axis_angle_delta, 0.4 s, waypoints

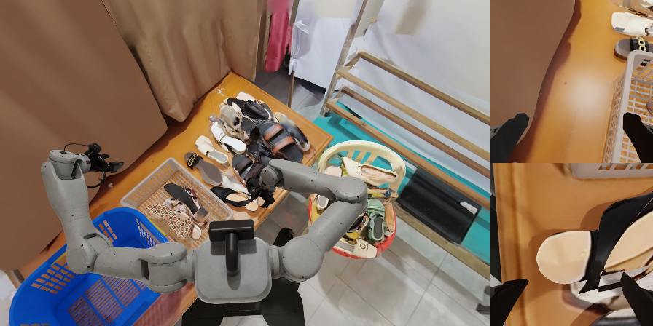R 335 -90 79, -12 30 -95, 77 63 11, 81. L 467 511 300, 51 -28 -81, -48 -88 -1, 82. Camera -119 -45 1349, 46 0 -89, -4 -100 -2

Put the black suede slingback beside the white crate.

right position: 0.4 -1.5 7.7; rotation: 0.02 -0.82 -0.57 0.8; gripper: 8.2
